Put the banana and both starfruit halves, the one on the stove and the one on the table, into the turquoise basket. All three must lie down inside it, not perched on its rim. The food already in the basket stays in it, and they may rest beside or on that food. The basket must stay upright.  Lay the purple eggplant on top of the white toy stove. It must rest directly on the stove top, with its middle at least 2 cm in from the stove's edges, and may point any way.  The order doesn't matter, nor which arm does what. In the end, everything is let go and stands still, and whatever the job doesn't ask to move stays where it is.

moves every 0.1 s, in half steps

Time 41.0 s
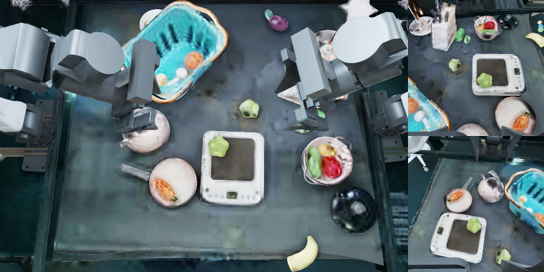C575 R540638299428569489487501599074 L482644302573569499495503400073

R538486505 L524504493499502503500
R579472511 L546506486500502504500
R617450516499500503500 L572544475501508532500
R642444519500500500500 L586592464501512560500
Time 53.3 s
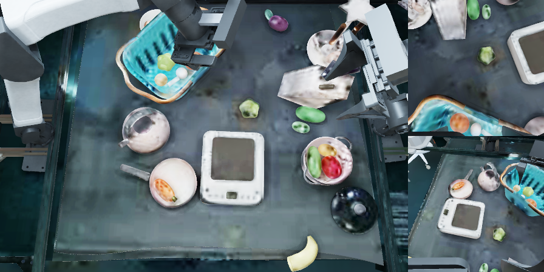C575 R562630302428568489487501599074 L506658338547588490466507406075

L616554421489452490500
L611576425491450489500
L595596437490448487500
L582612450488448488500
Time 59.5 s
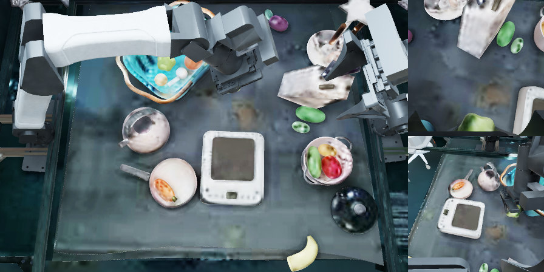C575 R562630302428568489487502599074 L520668330551585513521502402044

L347426553493448511490
L349450556492448507490
L359462560493448500490
L368494559495450496490
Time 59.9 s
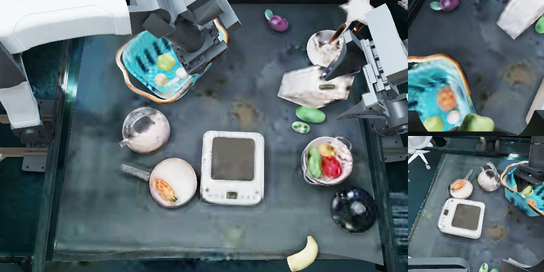C575 R562630302428568489487502599074 L498665340541589522545501411044

L384516556498452492490
L419546544501460490490
L450564537503468489490
L480574524503478489490
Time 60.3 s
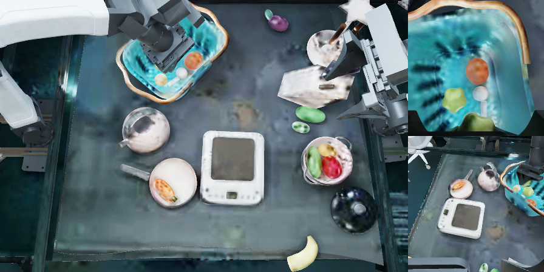C575 R562630302428568489487502599074 L480679346529592526562502421044

L496574516502486492490
L508548514504492491490
L512534512504494491490
L511516510502496492490
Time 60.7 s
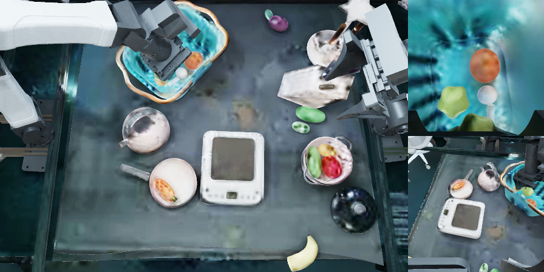C575 R562630302428568489487502599074 L479689347528593526564503423044

L508502509502496492490
L508494509502496492490
L505492509503496493490
L503492505501496495490
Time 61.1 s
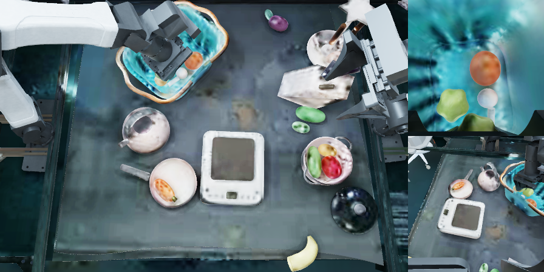C575 R562630302428568489487502599074 L479690347529592527564502423044

L500494504501496495490
L499494503
L499492503
L503488501
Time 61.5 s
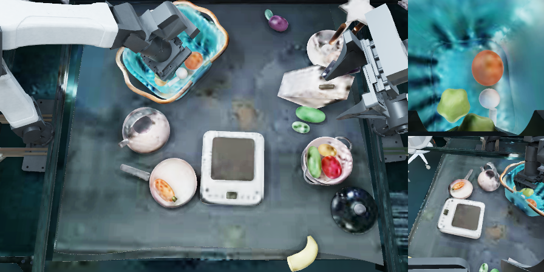C575 R562630302428568489487502599074 L479691348529592527565502424044

L505488501
L503488501
L503488501
L503488501
